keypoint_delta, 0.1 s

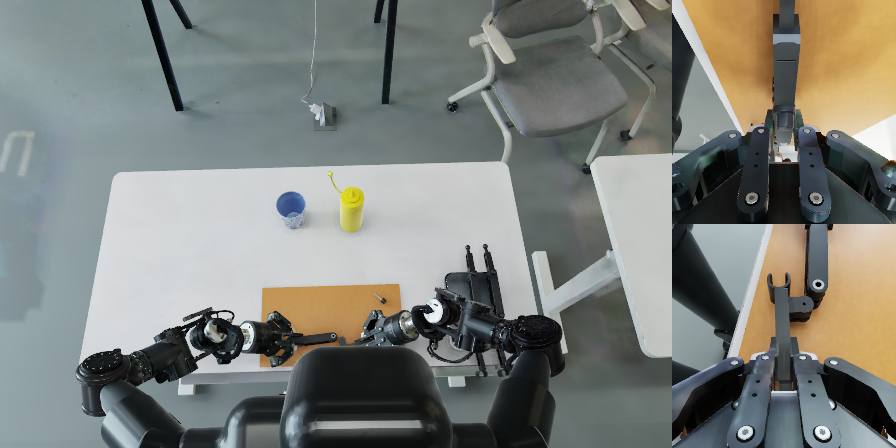R 54 1242 217, -65 74 -13, -20 0 98, 12. L -106 1236 225, 67 74 8, -13 0 99, 20. Camera 1272, -1 91 41, 100 1 0

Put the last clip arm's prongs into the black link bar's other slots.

R497504498498499510503499488 L500501499500502488497501512
